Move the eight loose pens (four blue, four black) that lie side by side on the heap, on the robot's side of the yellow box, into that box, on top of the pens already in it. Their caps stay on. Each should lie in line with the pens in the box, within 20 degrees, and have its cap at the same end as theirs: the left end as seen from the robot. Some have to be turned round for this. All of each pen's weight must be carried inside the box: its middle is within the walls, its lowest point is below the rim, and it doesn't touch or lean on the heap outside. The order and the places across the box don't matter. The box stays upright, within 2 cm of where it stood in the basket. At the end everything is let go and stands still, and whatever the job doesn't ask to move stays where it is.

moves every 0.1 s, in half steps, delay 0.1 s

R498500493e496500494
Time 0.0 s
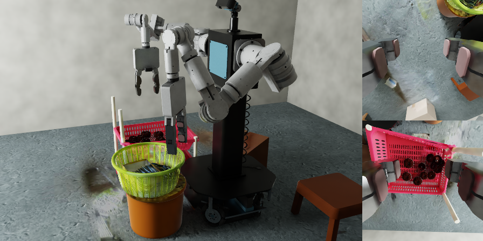C520 R447644785500600500407500463101e452563859 L498646586506600501539497592102e535603576

R491504471e489504477 L497496503
R490510441498498499500e478506451 L497496503
R490514411496496499500e471510429
R492518388497496497500e467514405
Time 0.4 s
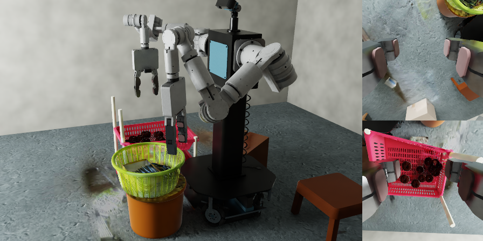C520 R446645776500600499408500462101e449564851 L498646586506600501539497592102e535603576

R498524367497494497500e468516384
R510528352497494497500e474516369
R524532343499494497500e483518355
R539536337500492500500e496520345
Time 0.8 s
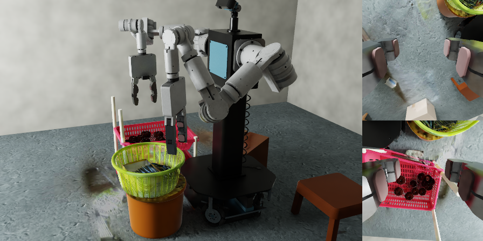C520 R446650748502600498409501458101e444567827 L497646586506600501539497592102e535603576

R553540339500492500500e511520344
R566540345501492498500e524518349
R577540356500492500500e536516356
R582538370502492501500e547514366
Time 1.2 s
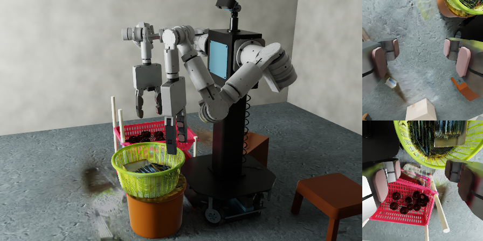C520 R458658715502600498412501453101e447571795 L497646586506600501539497592102e535603576

R582534389502492501500e553512381
R578528405501492503500e552510400
R566522426501494503500e549506420
R549516448e538504444
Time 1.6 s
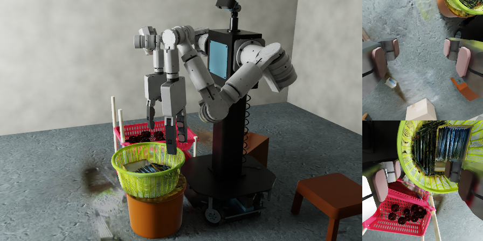C520 R475665693501600500415500448101e457573772 L497646586506600501539497592102e535603576

R526510471500498500500e522502470
R509506488e509502488
R499502497
R494502500
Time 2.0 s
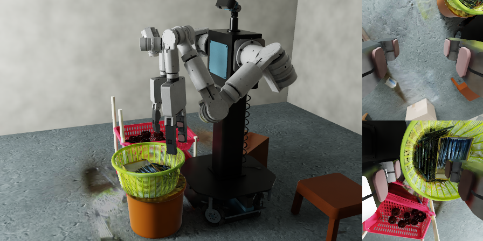C520 R480666688500600500416500446101e461573765 L497646586506600501539497592102e535603576

R494502500
R494502500
R496502500
R498500499
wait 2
R498500499500500500460
R500500500500500500460
R500500500500500500460
R500500500500500500460
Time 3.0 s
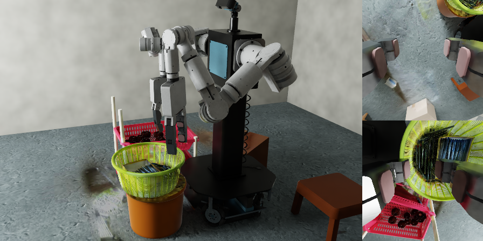C520 R480666688500600500415500447040e461573765 L497646586506600501539497592102e535603576

R500500500500500500496
R500500500500500500495
R500500500500500500506
hold
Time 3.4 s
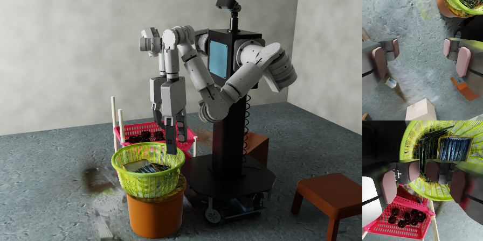C520 R480666688500600500415500447015e461573765 L497646586506600501539497592102e535603576

hold
hold
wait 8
R495526496e502516501
R487592489498504499500e504560506
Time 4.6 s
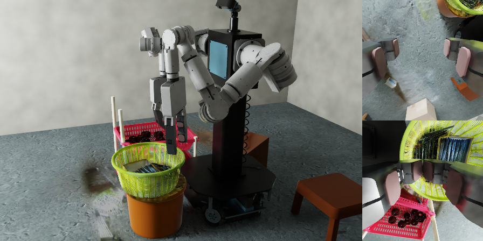C520 R480667687500600500415500447016e462576765 L497646586506600501539497592102e535603576

R485668490498508499500e510608512
R492718505e525638520
R506730524e536642524
R524702534505498498500e540620523
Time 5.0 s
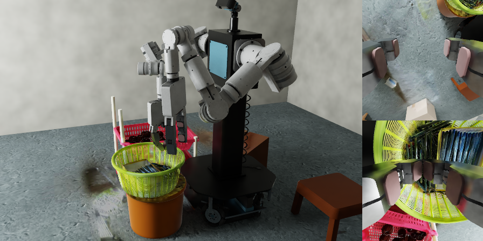C520 R476703685500600498414499450016e464595768 L497646586506600501539497592102e535603576

R525632531e533576514
R516552514e514532507
R506510502
hold
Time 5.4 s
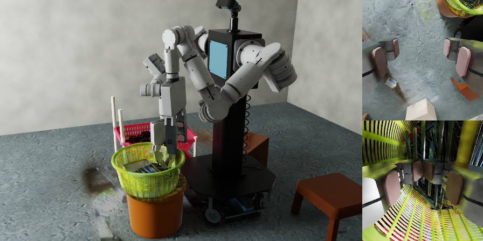C520 R479726690501600500414501449016e470610771 L497646586506600501539497592102e535603576

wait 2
R498502499
R500504500
R500504500
R500504500
R500506500
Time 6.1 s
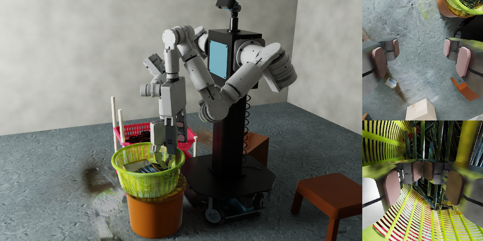C520 R479726690501600500414501449016e470610771 L497646586506600501539497592102e535603576

R500506500
R502506501
R502506501
R500504500
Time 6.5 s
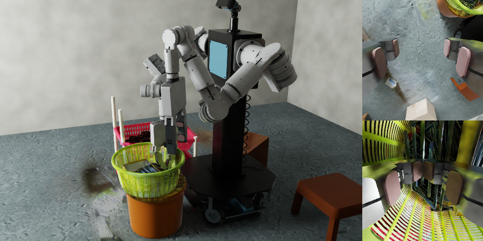C520 R479727690501600500414501449016e470611771 L497646586506600501539497592102e535603576

R499504502
R500506500
R500506500
hold
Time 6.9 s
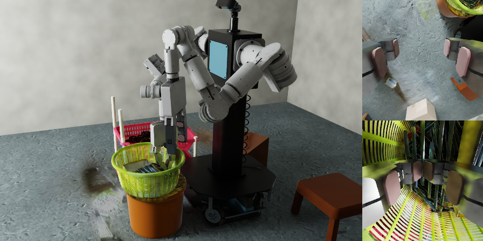C520 R479728690501600500414501449016e470611771 L497646586506600501539497592102e535603576

R500502500
R500504500
R500506500e506512502
R500506500e508512503
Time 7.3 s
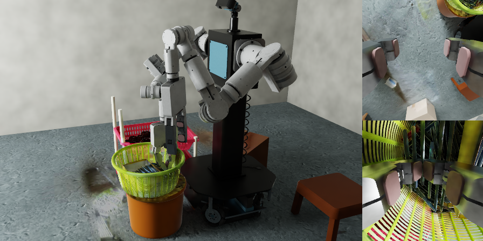C520 R479729690500600500414500449016e470611771 L497646586506600501539497592102e535603576

R503504499
R500504500
R500504500
R502504501
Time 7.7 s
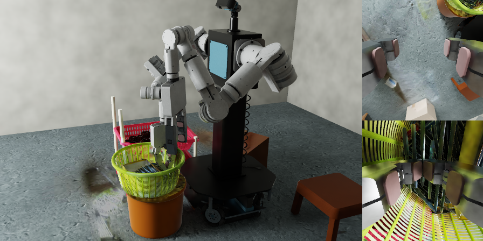C520 R479730690500600500414501449016e471613771 L497646586506600501539497592102e535603576

R500506500
hold
R500500500
hold
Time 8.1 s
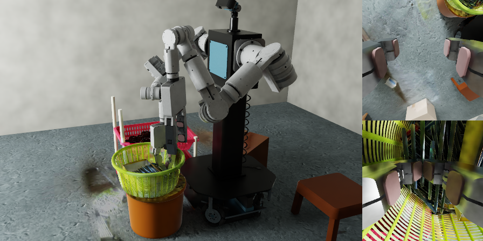C520 R479730690501600500414501449016e471613771 L497646586506600501539497592102e535603576

R500500500
R497498501
R499496502
hold
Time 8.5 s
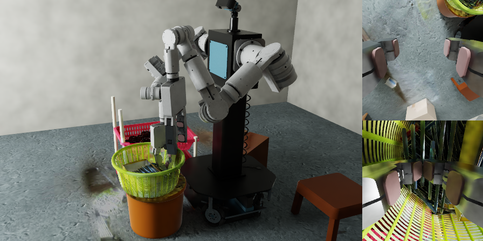C520 R479730690501600500414501449016e471613771 L497646586506600501539497592102e535603576

hold
hold
R501506498
R501512498
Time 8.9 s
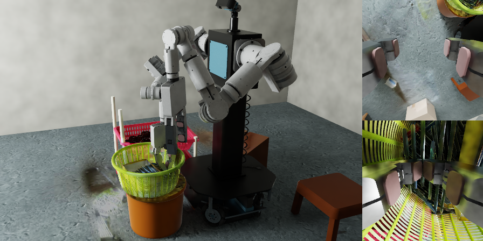C520 R479730690500600500414500449016e471613771 L497646586506600501539497592102e535603576

R499506504
R494500511
R490498515500500500506
R489498519500500500506
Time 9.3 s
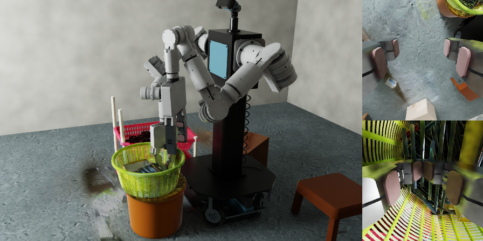C520 R478730690501600499414500449017e471613772 L497646586506600501539497592102e535603576

R489500517
R489500517
R499500502
R509500486
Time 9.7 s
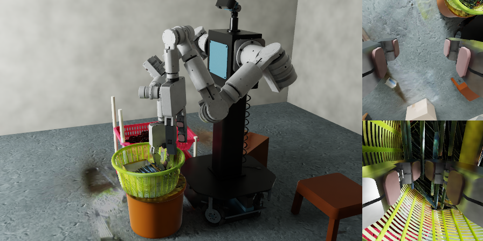C520 R476730694500600500414500449021e469614775 L497646586506600501539497592102e535603576

R514498480
R512498479
R514498480500500500507
R514498480500500500507
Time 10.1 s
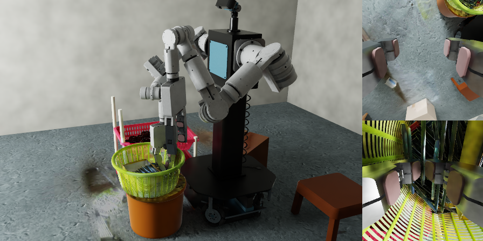C520 R479730691501600500414501449023e471613772 L497646586506600501539497592102e535603576

R509500486
R505500493
R501490496
R501482498
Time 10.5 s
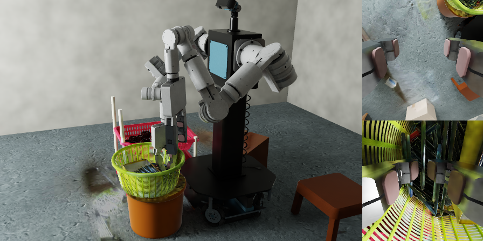C520 R480730689500600500414501449028e473612769 L497646586506600501539497592102e535603576

R498476499
R498472499
R508462484500500500488e505492487
R515454471499500502488e512486473
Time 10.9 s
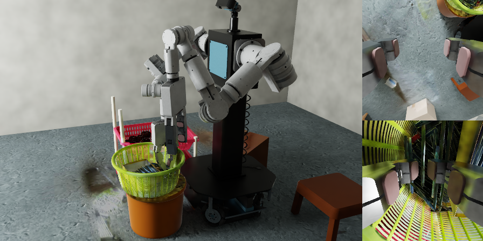C520 R480725688500600501414501449023e472611769 L497646586506600501539497592102e535603576

R513472475
R503492492
hold
hold
